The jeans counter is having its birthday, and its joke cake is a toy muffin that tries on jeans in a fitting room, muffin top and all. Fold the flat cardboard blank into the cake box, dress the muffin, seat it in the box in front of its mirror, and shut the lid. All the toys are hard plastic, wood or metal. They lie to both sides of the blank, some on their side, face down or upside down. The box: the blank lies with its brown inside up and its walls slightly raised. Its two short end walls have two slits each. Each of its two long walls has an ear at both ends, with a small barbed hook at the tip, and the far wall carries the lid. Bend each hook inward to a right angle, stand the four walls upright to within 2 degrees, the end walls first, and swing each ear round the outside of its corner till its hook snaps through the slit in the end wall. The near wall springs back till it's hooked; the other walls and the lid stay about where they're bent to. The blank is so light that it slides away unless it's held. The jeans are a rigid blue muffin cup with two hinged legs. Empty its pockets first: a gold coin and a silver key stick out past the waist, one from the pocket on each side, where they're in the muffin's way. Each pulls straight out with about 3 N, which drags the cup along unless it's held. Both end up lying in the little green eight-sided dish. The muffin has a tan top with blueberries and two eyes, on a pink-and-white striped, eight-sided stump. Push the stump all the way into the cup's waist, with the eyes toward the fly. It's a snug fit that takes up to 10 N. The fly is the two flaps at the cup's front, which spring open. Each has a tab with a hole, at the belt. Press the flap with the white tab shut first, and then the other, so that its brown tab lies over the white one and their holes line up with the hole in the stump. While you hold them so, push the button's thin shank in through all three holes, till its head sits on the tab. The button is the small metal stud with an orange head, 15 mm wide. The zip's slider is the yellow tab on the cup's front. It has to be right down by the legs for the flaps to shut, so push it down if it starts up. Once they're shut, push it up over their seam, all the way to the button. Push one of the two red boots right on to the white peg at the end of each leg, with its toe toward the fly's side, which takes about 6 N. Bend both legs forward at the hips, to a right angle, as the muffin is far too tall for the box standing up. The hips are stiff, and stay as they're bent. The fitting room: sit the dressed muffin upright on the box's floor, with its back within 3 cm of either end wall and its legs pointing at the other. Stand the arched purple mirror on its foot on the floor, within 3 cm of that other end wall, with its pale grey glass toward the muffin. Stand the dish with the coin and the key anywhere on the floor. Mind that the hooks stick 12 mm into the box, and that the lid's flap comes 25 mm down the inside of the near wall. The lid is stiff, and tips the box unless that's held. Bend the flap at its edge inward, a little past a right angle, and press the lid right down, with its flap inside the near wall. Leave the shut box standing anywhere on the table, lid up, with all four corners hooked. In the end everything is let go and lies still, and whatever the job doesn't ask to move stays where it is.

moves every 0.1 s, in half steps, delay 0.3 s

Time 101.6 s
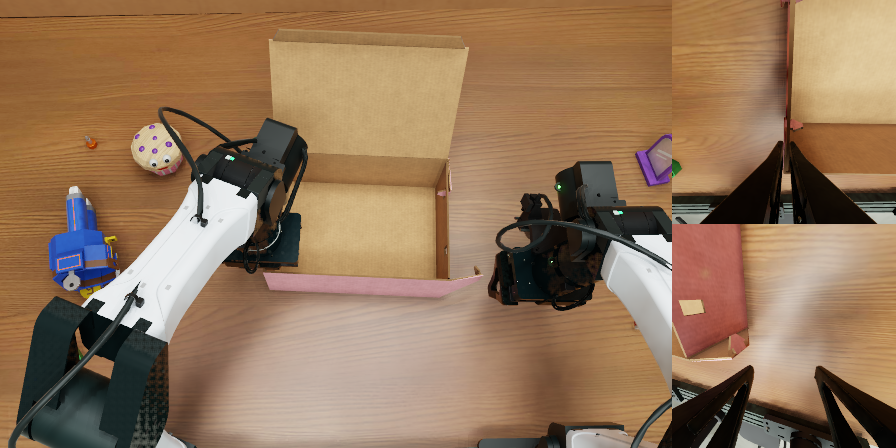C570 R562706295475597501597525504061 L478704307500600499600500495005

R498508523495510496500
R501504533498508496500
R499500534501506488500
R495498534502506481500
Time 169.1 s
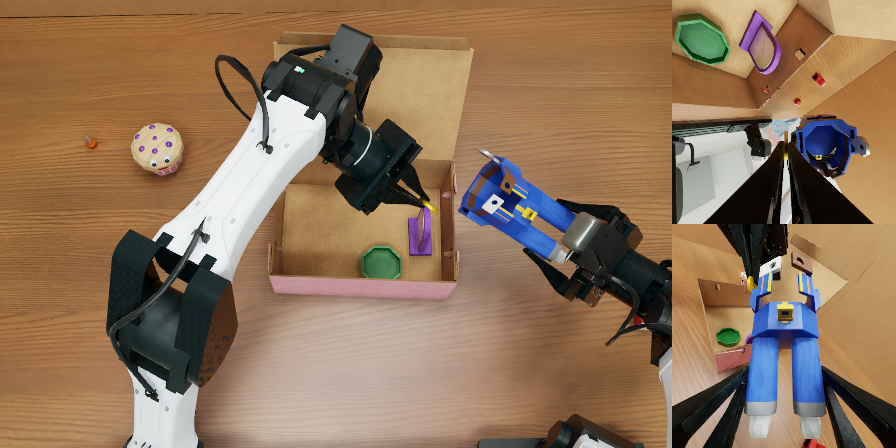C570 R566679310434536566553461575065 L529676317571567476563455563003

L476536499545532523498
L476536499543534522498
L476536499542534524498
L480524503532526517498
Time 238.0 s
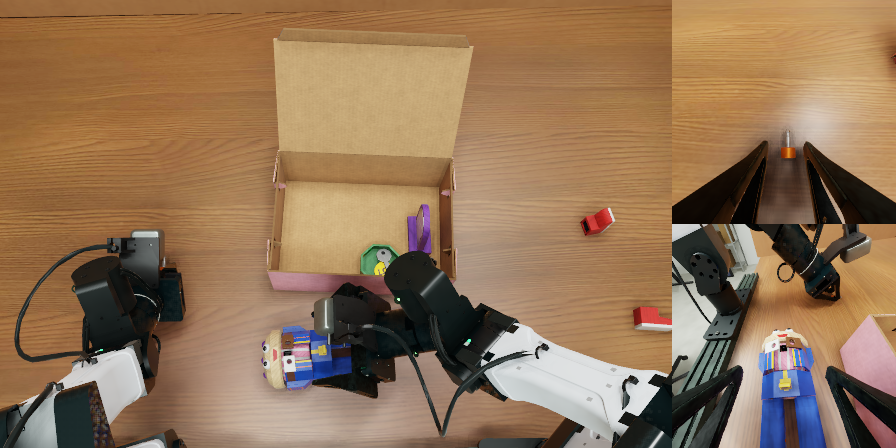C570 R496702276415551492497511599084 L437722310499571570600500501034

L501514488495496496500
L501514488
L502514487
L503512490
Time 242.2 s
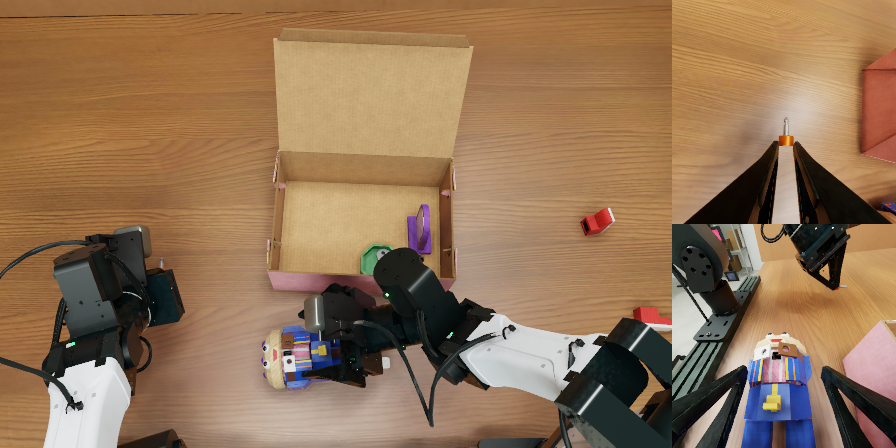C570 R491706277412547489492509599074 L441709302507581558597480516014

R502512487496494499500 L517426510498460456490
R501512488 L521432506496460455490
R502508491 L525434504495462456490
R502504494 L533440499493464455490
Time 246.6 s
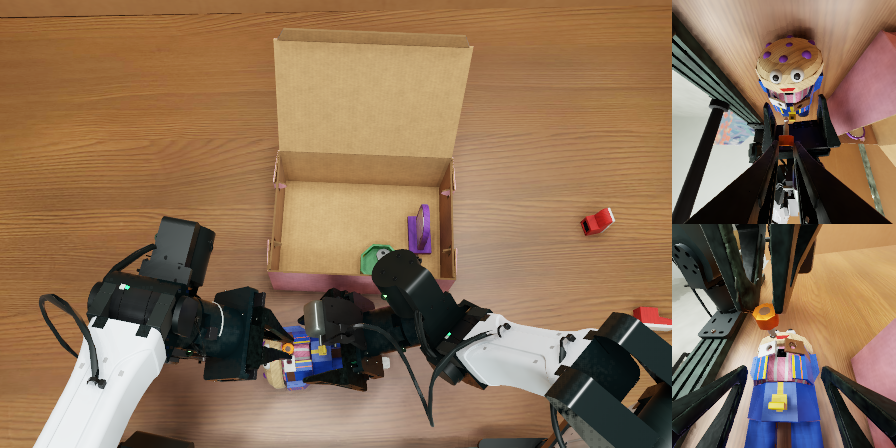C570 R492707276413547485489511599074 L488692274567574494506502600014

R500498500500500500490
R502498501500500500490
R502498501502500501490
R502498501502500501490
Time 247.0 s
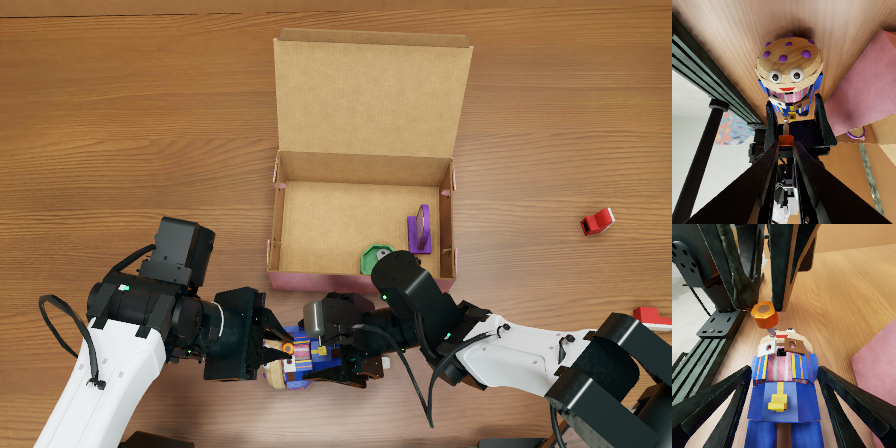C570 R492708276413547486489510599064 L488692274567574494506502600014

R503498500499500502490
R501496498499500502490
R501498498500500500490
R503502500500500500490
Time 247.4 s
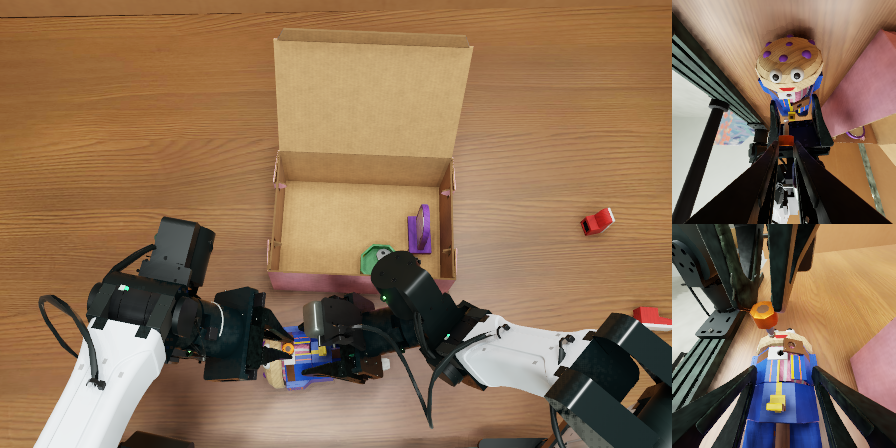C570 R491708276413547486490510599054 L488692274567574494506502600014

R503504502498502499490
R503506502500502497490
R503508500500502497490
R503508500498502496491
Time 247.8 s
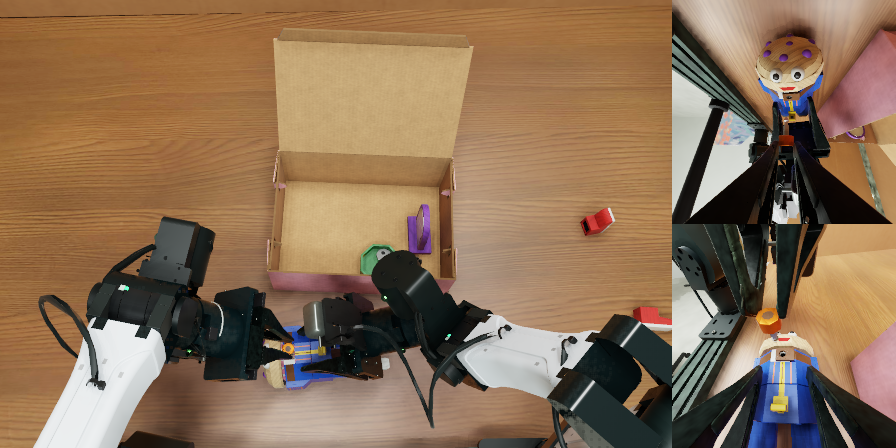C570 R491706275412546485488509599043 L488692274567574494506502600014

R503510502498502496493
R504510501498502496495
R503510500498502496495
R503510500498502496505
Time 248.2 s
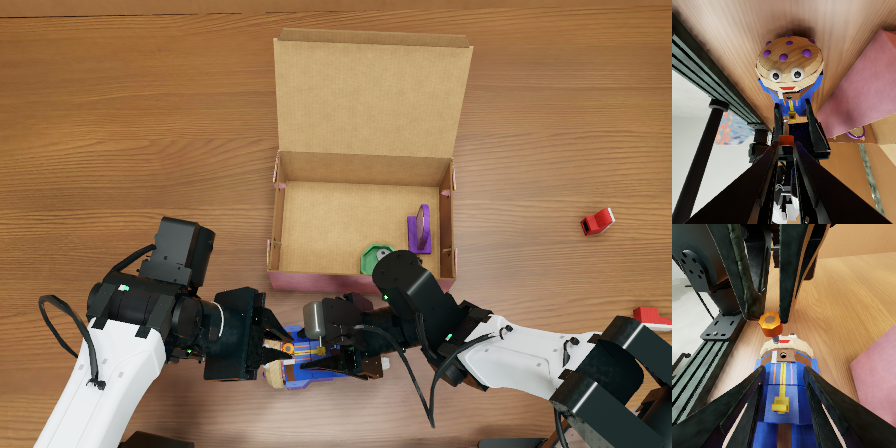C570 R491706275412545485488509599037 L488692274567574494506502600014

R502510501
R503510502
R503510502
R503510502
R502510501
R502510501
R503510500
R504510501
R503510502
R502510501
R502510501
R502510501
R503510502 L496508502500502493490
R503510502 L495516504504504488490
R503510502 L496516502502504487490
R502510501 L499514502502506487490
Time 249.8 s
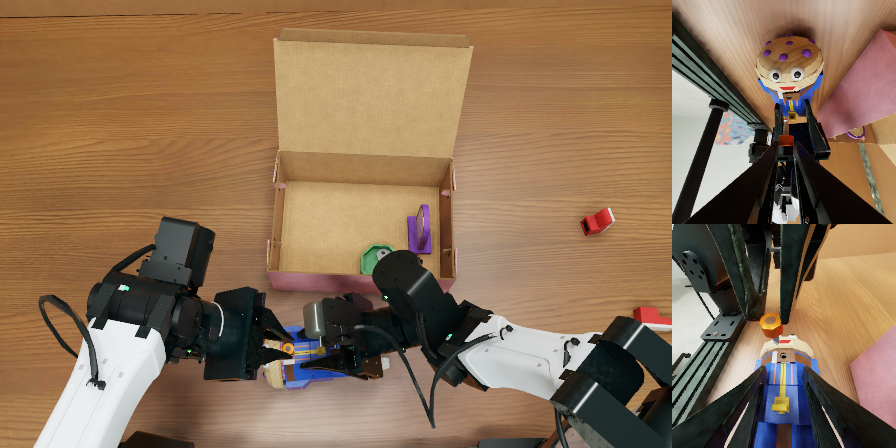C570 R491706275412545485488509599036 L488692274567574494507502600014

R502510501 L500512503502504487490
R503510500 L500512503501504488490
R504510501 L500512503499502492490
R503510502 L502514501498502493490
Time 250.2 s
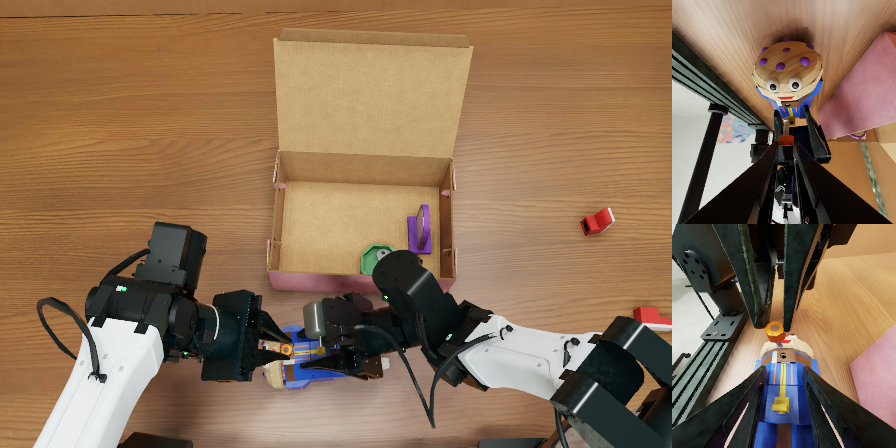C570 R491706275412545485488509599036 L487695274570571495508499600014

R503510502 L502510501
R502510501 L500506500
R502510501
R503510500
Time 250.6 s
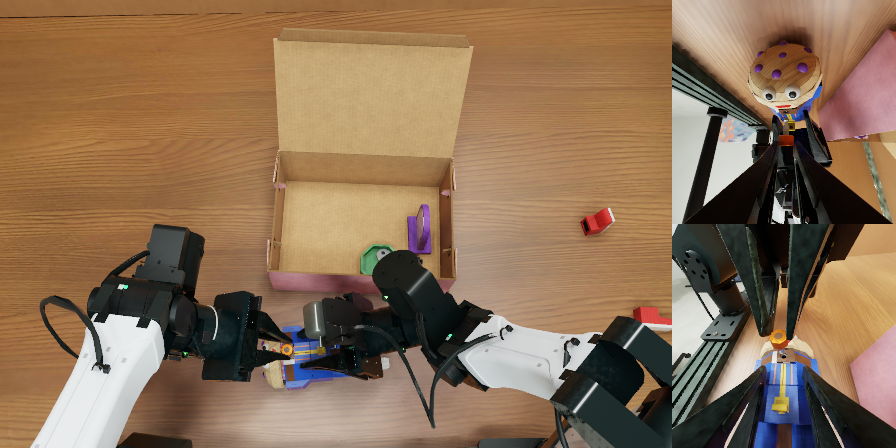C570 R491706275412545485488509599036 L487697275572569494510498599014

R503510500
R503510502
R503510502
R503510502
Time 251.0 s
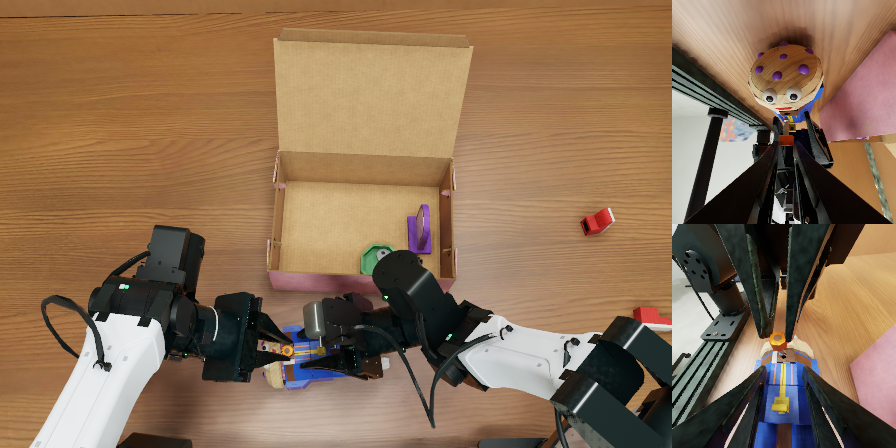C570 R491706275412545485488509599036 L487697274572569494510498599014

R502510501
R502510501
R502510501
R503510502
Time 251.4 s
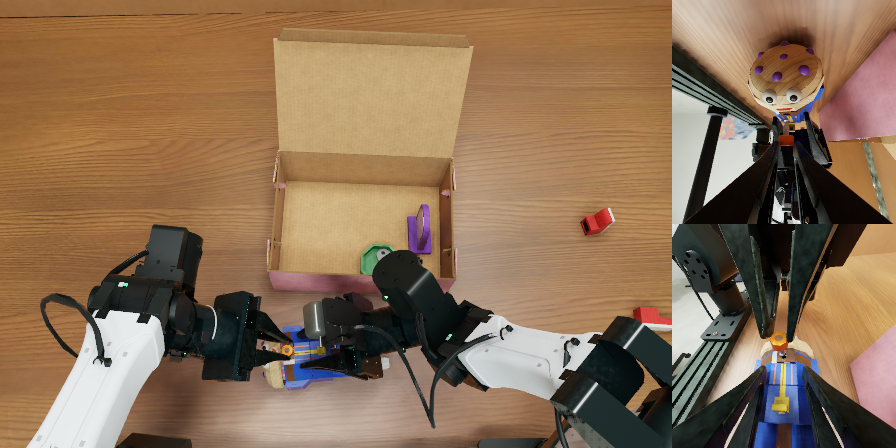C570 R491706275412545485488509599036 L487697275573568493510499599014

R503510502
R503510502
R502510501
R503510500
R502510501
R503510502
R503510502
R503510502 L499504502
R502510501 L499506502
R502510501 L499508502
R502510501 L500508500
R503510502 L500510500
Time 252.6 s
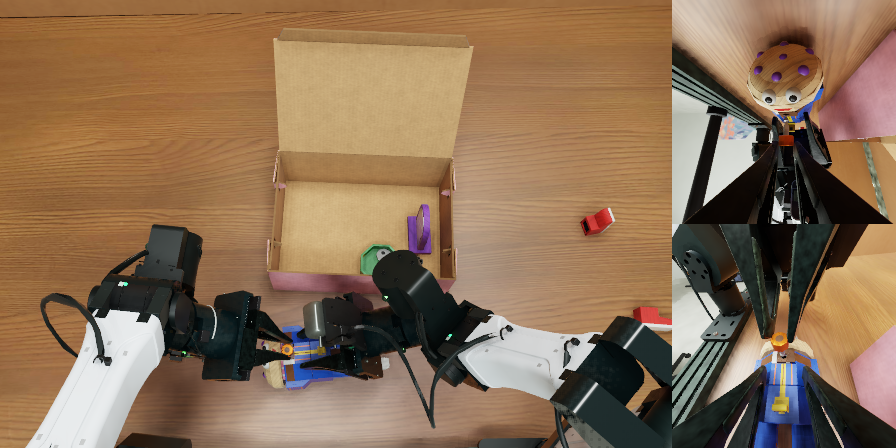C570 R491706275412545485488509599036 L487698275574567493510499600014

R503510502 L498510499
R502510501 L500510500
R502510501 L500512500
R503510502 L500506500
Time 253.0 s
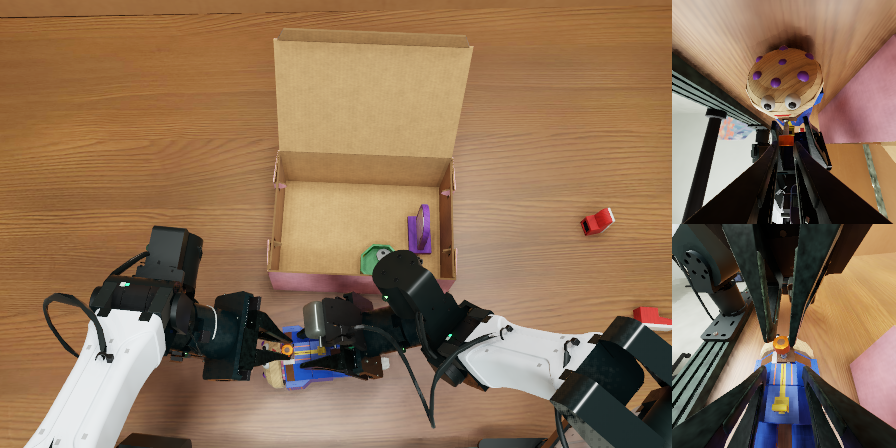C570 R491706275412545485488509599036 L487699275574567493509499600014

R503512502
R503510502
R502510501
R502510501
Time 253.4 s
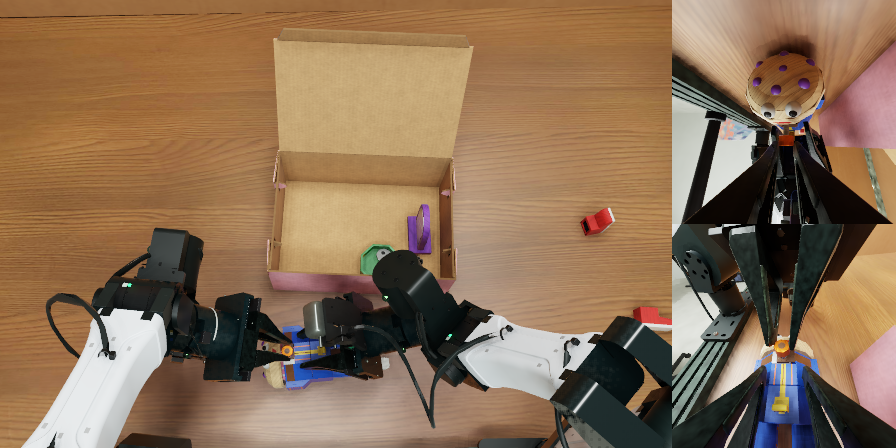C570 R491706275412545485488509599036 L487700275574567493509499600014

R502510501
R503510502
R503510502
R503510502
R502510501
R502510501
R503510502
R503510502
R503510502 L500506500
R502510501 L500512500
R502510501 L501516498
R503510502 L503518500
R503512502 L502518501
R503510502 L502518501
R503510502 L500514500
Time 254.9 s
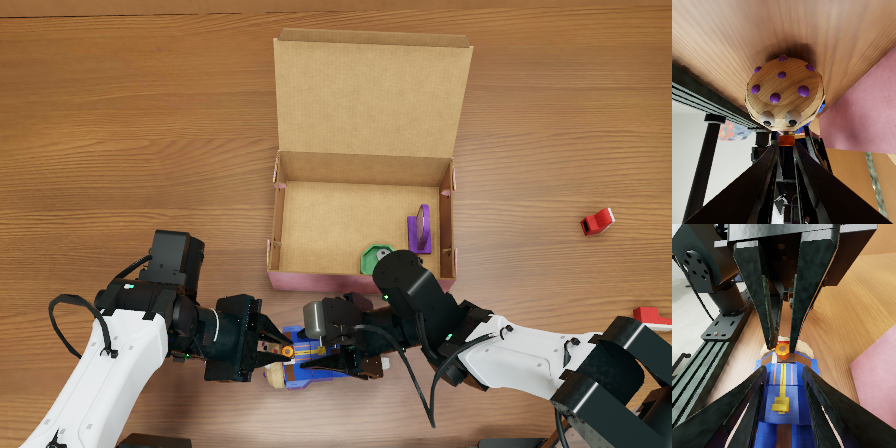C570 R491705275412545485488509599035 L487702275574567494510499600014

R503510502 L500514500
R503510502 L500514500
R500510503 L500514500
R502510501 L500514500
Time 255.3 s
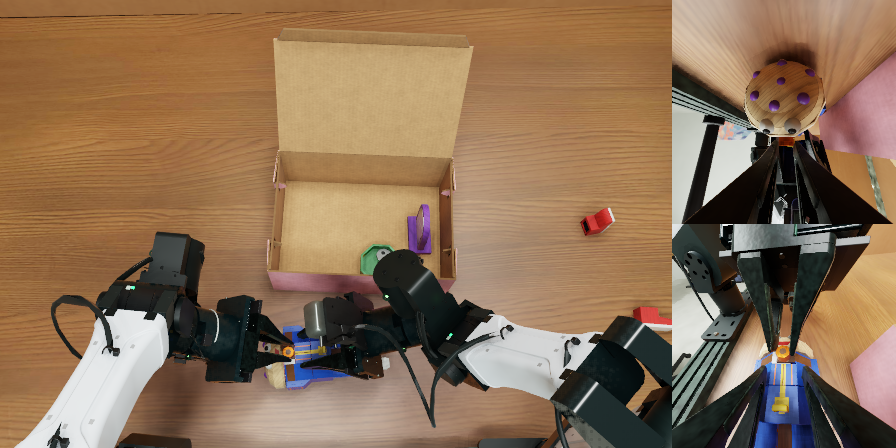C570 R491705275412545485488509599035 L487703275574567494509499600014

R503510502 L500514500
R503512502 L500514500
R502510501 L500514500
R502510501 L498514499
R502512501 L498514499
R502510501 L500514500
R503512502 L500514500
R503512502 L498514499
R502510501501502496540 L498514499500500503517
R502512501501502496540 L500514500500500503517
R499504502501500498534 L497512498498500506513
R493492502502498504515 L497506498
R492488501502498504507 L497504498
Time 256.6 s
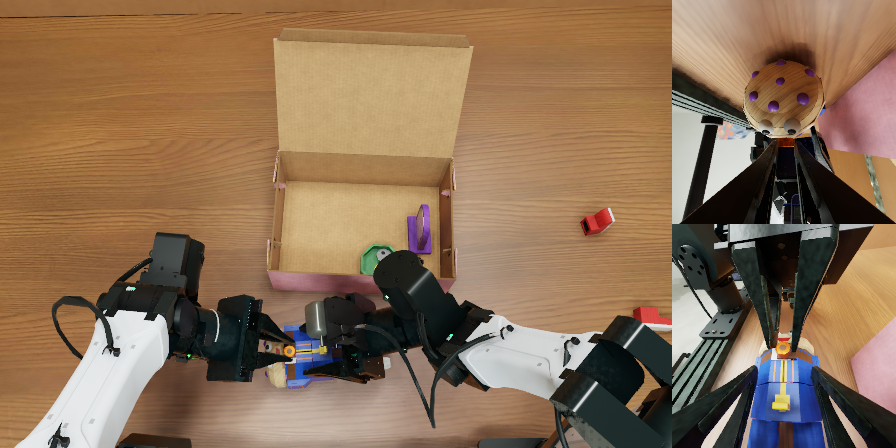C570 R492707275413547486490511599063 L488703275575566495509498600023

R492488501
R492488501
R492488501
R492488501 L499482502
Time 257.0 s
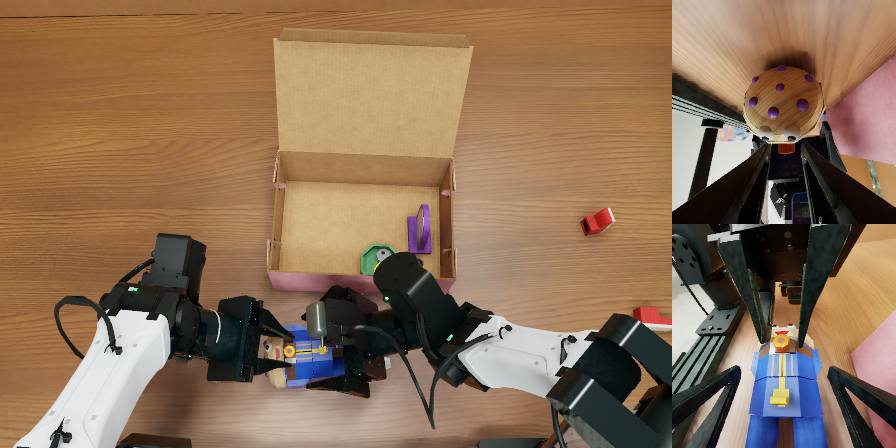C570 R493709276414549487491511599088 L488704275574567494510498599029

R493490502 L499462502
R493490502 L501440506
R496492502 L503426512510498497500
R503486500 L505444516511498496500
R510480500 L505464514509500494500
R514472501500500500500 L506478509506500495500
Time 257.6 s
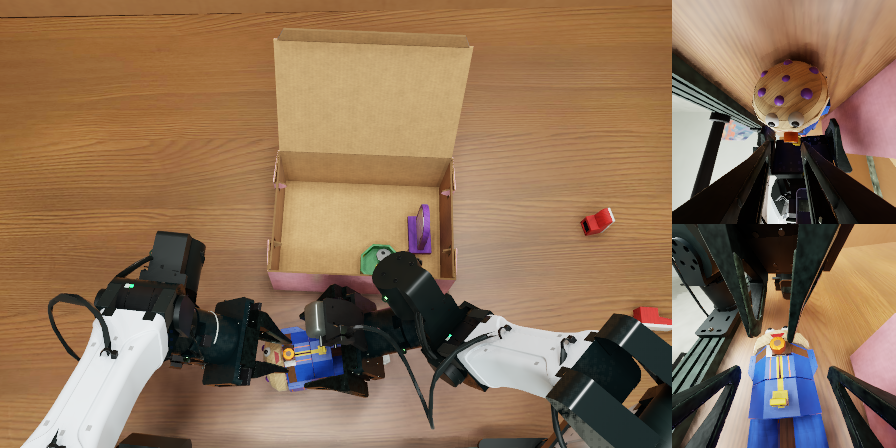C570 R492708276413548487491510599088 L487701273572569491510502600029

R515466504502500501500 L506480509506500495500
R515464506504500501500 L498472519522508491500
R517466510 L491466526534514488500
R517466510504500501500 L485462531546522485500
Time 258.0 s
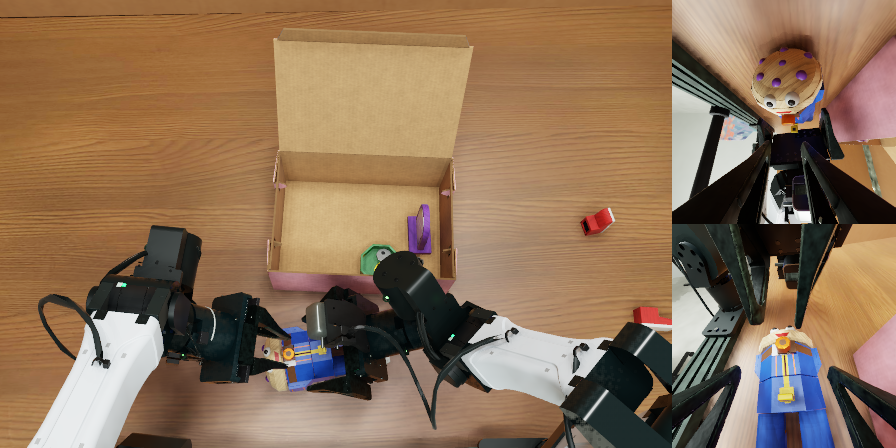C570 R493706274414549485490513599088 L487697274572569493509501600029

R517466510 L483462532552526484500
R510474510 L486460532558528483500
R506482509505500504500 L487462530559530484500
R511492506506500492500 L487462530559530484500
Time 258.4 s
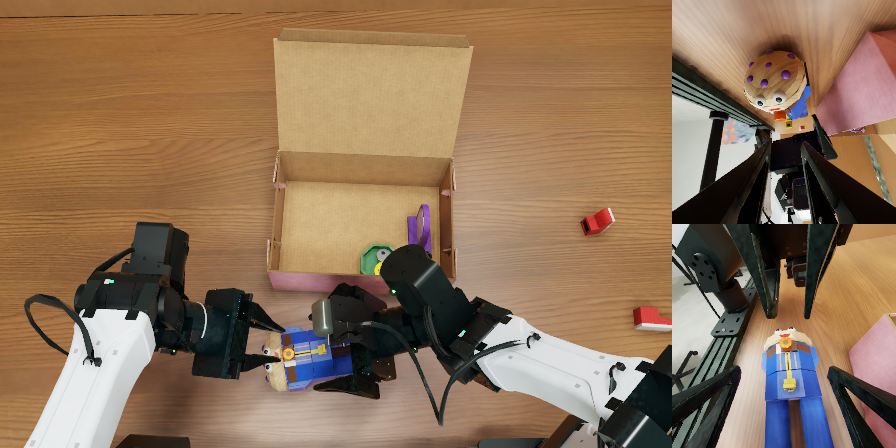C570 R496703275415551485491514599088 L484695276573568497514489598029

R516496505509500482500 L486460532560530487500
R516492512517500478500 L486462532560528487500
R516492519522500477500 L486462532561528488500
R517498518524498475500 L487462530560528490500
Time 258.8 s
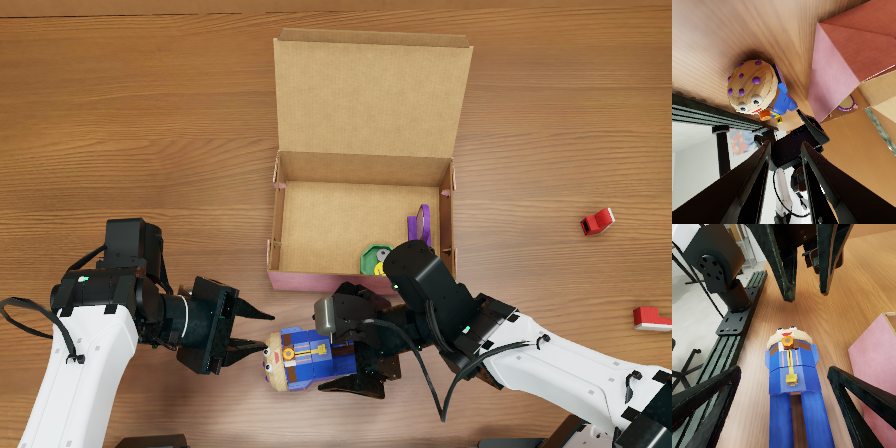C570 R497702274417554484491516598088 L481692280576564504524465591029

R516500515523498472500 L489462532562528491500
R518500516523498472500 L491462533563526492500
R518500516523498472500 L492462531562526494500
R520500517523498472500 L495460531562526494500
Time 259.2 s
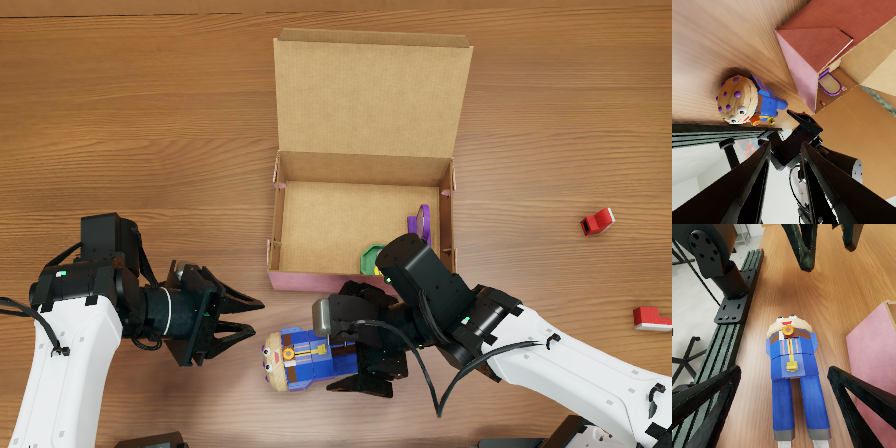C570 R500701274427566485492514599088 L478688284579561510533444576029

R520502517521498471500 L493460532562524494500
R520502517521498471500 L496462532561524495500
R521504516521498468500 L499462532562524497500
R516508515517498478500 L502462531562526497500
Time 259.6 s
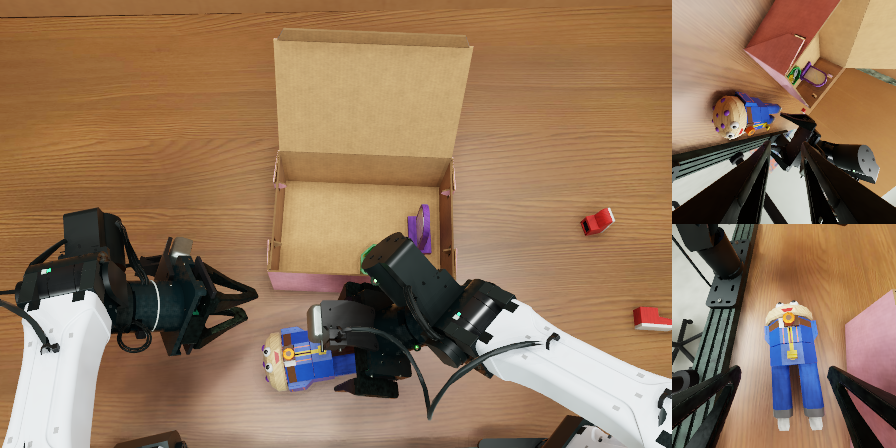C570 R503702274438578487492509599088 L476685287581557516541427554029

R512508514512500487500 L502462531560528497500
R512510511507500490500 L502462531558532496500
R510510507504500491500 L503462530557534497500
R508508506503500492500 L504464528558536496500
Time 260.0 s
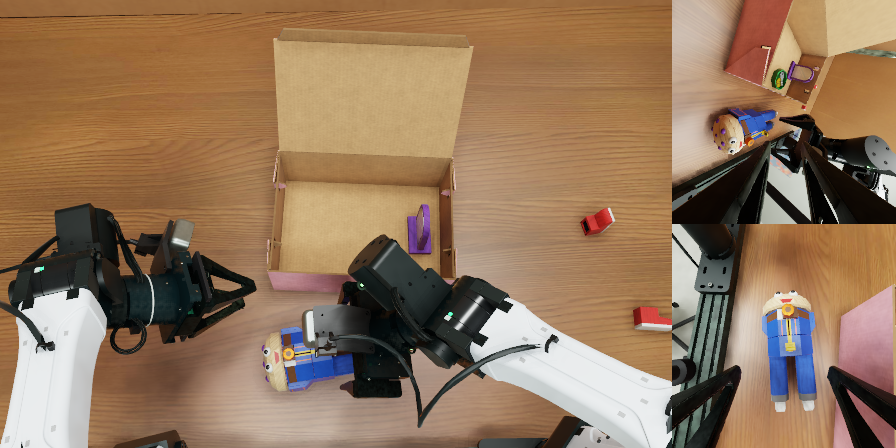C570 R505701275448585493491503600088 L476683290582553519547417530029

R506508505504500495500 L506464525558536496500
R505506504 L510464527559536494500
R504504501 L512464527559536494500
R503504500 L514464525560536493500
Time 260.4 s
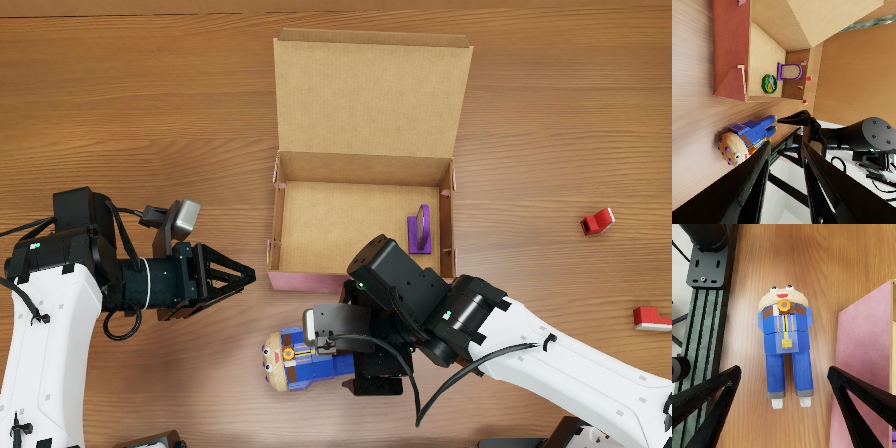C570 R505701276450586494491502600088 L476680293585550517550414504029

R503504500 L518464523560536493500
L519464524562534491500
L521464526560534490500
L521464526558532489500
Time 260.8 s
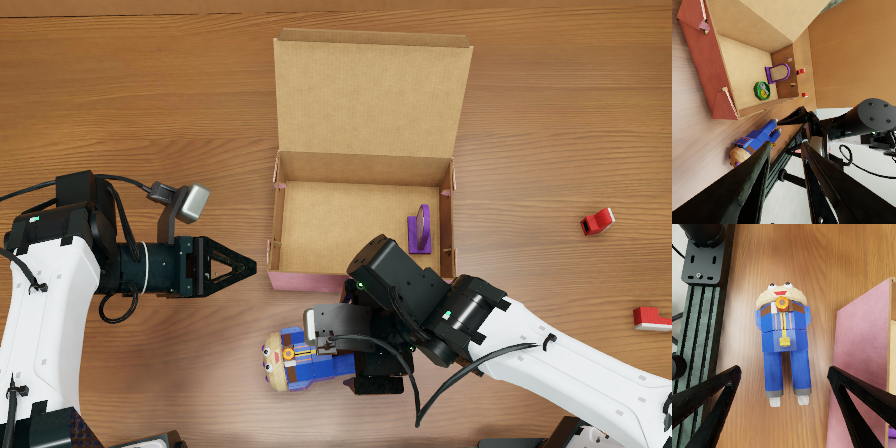C570 R506702276451587495491500600088 L477678296587547513549416476029

L521466526558532489500
L522464524560530487500
L524464525561530488500
L524464525560528487500
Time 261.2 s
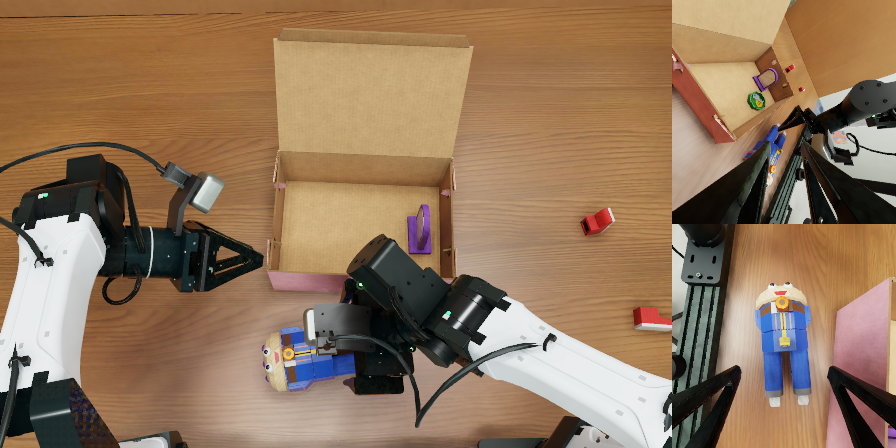C570 R506702276451587495491500600088 L479675299590544508542424450029

L524464525558528486500
L524464525559528484500
L524464525559528484500
L524464525560526483500
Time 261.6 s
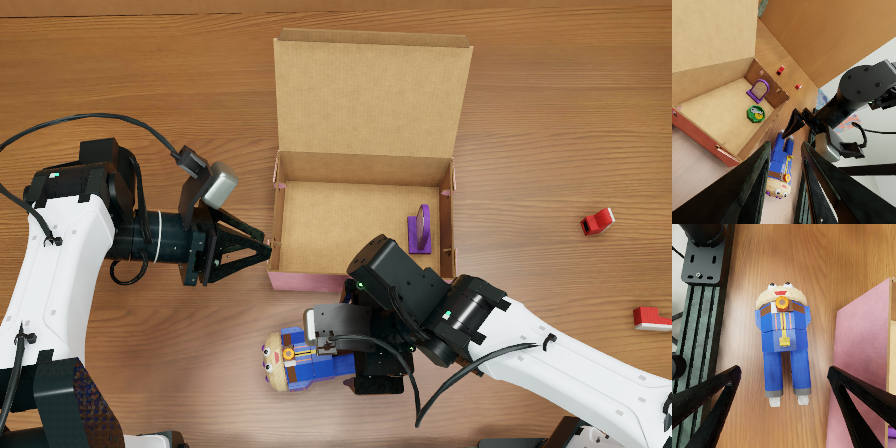C570 R506702276451587495491500600088 L482673302591541505531439427029

L522464527560524483500
L522466524558522483500
L519468522552520484500
L518470519545518483500
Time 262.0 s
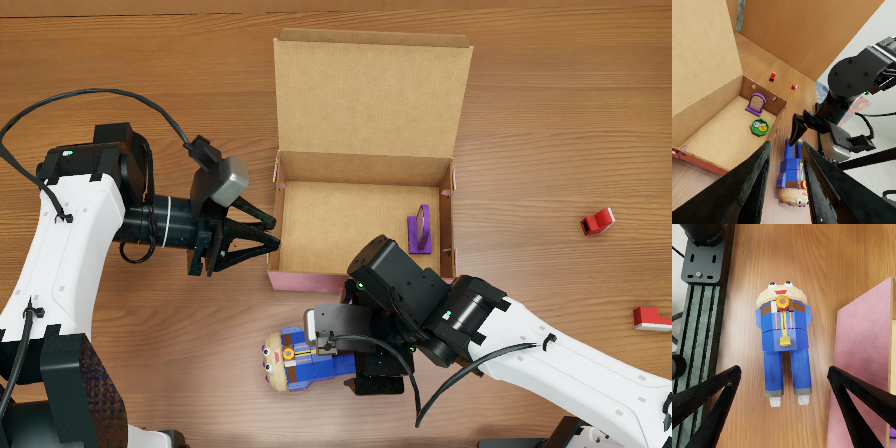C570 R506702276451587495491500600088 L485671305593537500517458411029

L516470519542516484500
L516472519542514484500
L517470520542512484500
L514474518534510485500
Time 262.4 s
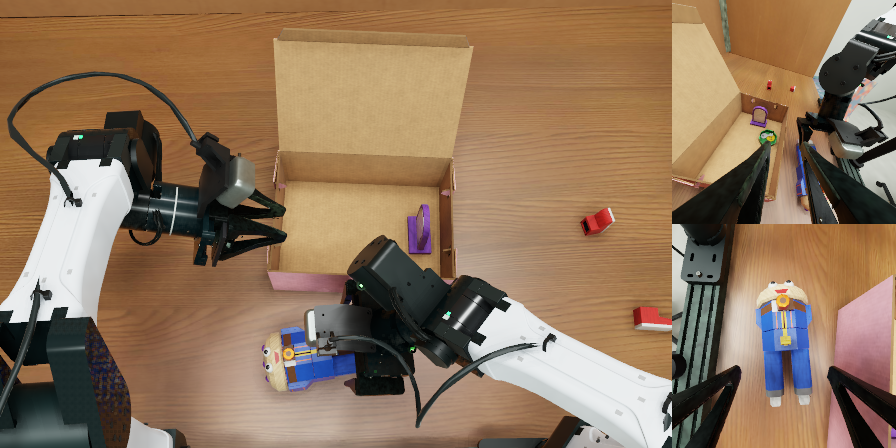C570 R506702276451587495491500600088 L488669307594534498506477403029

L509476514524506485500
L505480514515502486500
L504482511511500488500
L504480511508500489500
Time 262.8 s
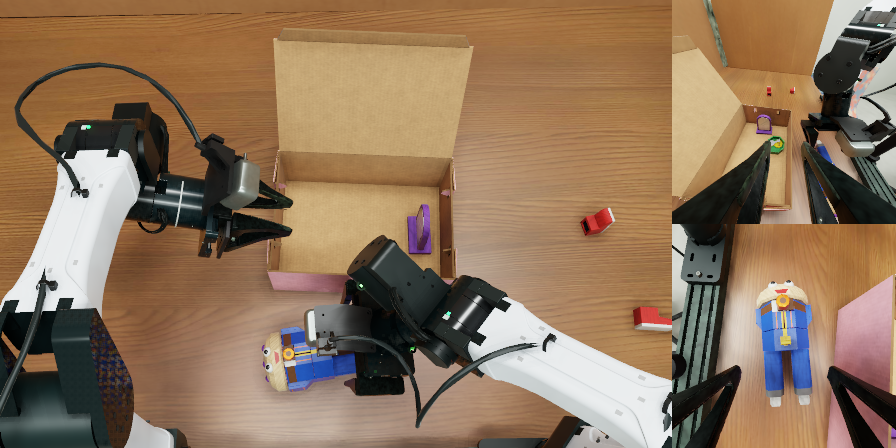C570 R506702276451587495491500600088 L489667308595532496499491400029

L504482511508500489500
L504484508507500490500
L502490504505500494500
L500494503
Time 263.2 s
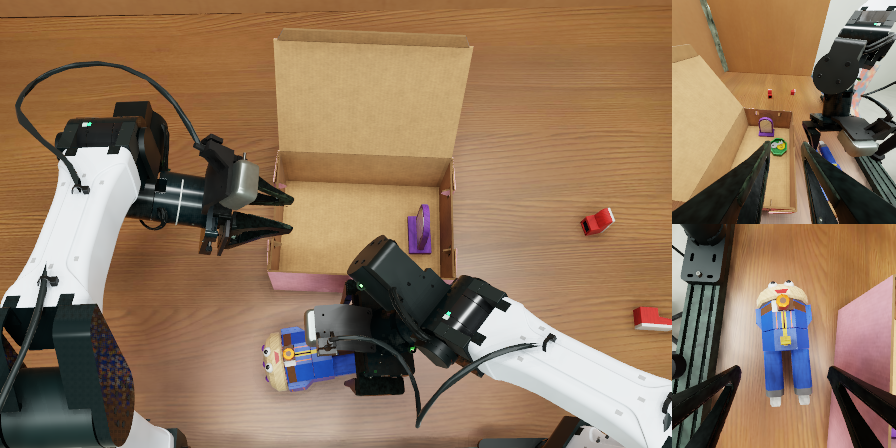C570 R506702276451587495491500600088 L490666309595530497498495400029

hold
hold
hold
hold
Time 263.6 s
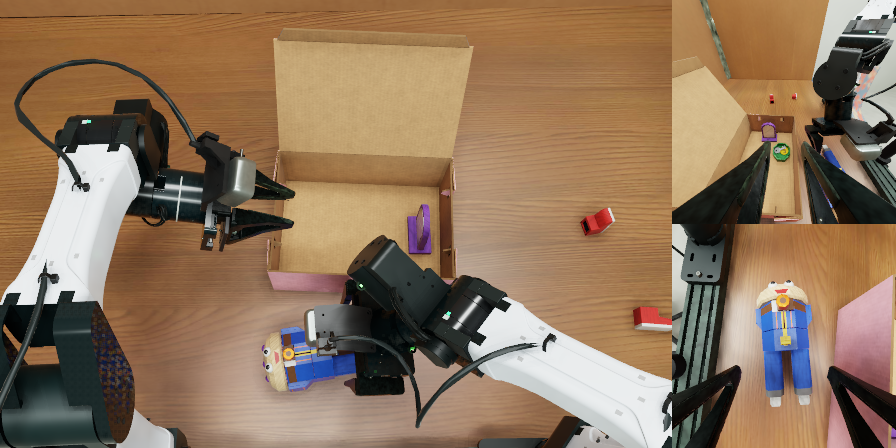C570 R506702276451587495491500600088 L490665310596527497498498400029

R486518499500494500500
R476534499500490500500
R481536496498490499500
R483532490500490497500
R479526492502490501500
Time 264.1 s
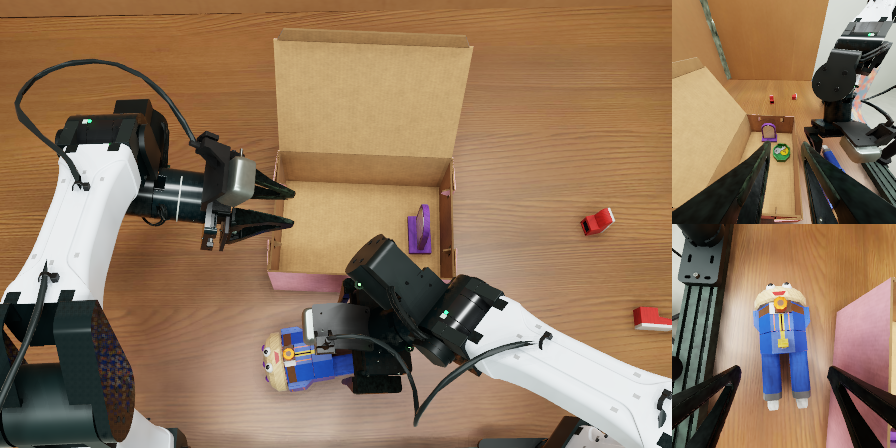C570 R504703277450587495491500600088 L490665310596527497498498400029

R479526492502490501500
R486524492501492498500
R489518492501494498500
R489514492
